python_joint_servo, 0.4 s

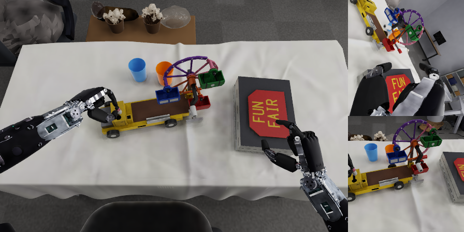R joints 15 -59 -1 -123 3 -5 -21, 322 -282 203, 77 59 -22, 51 -38 77, 56, tips 29 1 146, 17 79 143, 2 26 75, -14 30 76, -32 34 79. L joints -79 67 -81 -91 37 28 -3, 431 148 135, 13 -59 -80, 99 2 15, 12, tips -16 31 138, -5 67 135, 6 33 70, 22 35 69, 39 39 69. Camera 112 -23 772, 42 0 -91, -1 -100 0
right.servo_j([0.254, -1.026, -0.009, -2.152, 0.053, -0.081, -0.371])
right.gripper.move(0.056)
right.move_thumb(0.029, 0.001, 0.146)
right.move_index(0.017, 0.079, 0.143)
right.move_middle(0.002, 0.026, 0.075)
right.move_ring(-0.014, 0.030, 0.076)
right.move_little(-0.032, 0.034, 0.079)
left.servo_j([-1.372, 1.162, -1.414, -1.586, 0.654, 0.482, -0.051])
left.gripper.move(0.012)
left.move_thumb(-0.016, 0.031, 0.138)
left.move_index(-0.005, 0.067, 0.135)
left.move_middle(0.006, 0.033, 0.070)
left.move_ring(0.022, 0.035, 0.069)
left.move_little(0.039, 0.039, 0.069)

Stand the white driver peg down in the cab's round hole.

right.gripper.move(0.062)
right.move_thumb(0.029, 0.002, 0.146)
right.move_index(0.017, 0.078, 0.143)
left.servo_j([-1.362, 1.162, -1.431, -1.589, 0.631, 0.484, -0.039])
left.gripper.move(0.000)
